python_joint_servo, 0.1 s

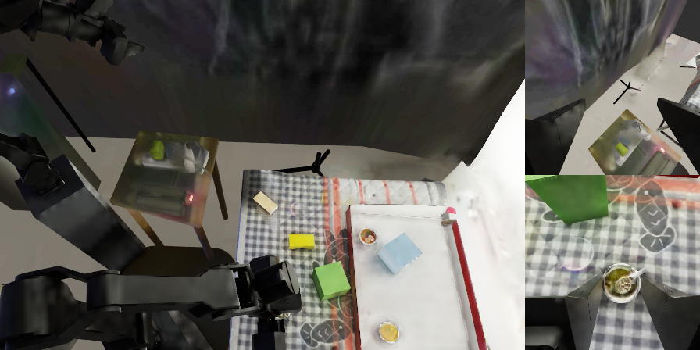R joints -26 82 34 -15 5 10, 261 -396 18, 37 -28 -89, -61 -79 -1, 38. L joints -1 69 74 -44 -1 1, 350 243 290, 78 -1 -63, -2 -100 -1, 86. Camera 147 -468 790, 34 39 -86, 76 -65 0
right.servo_j([-0.460, 1.425, 0.590, -0.264, 0.084, 0.172])
right.gripper.move(0.038)
left.servo_j([-0.026, 1.201, 1.295, -0.773, -0.009, 0.010])
left.gripper.move(0.086)

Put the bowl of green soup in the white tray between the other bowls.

right.servo_j([-0.460, 1.424, 0.585, -0.261, 0.084, 0.172])
right.gripper.move(0.000)
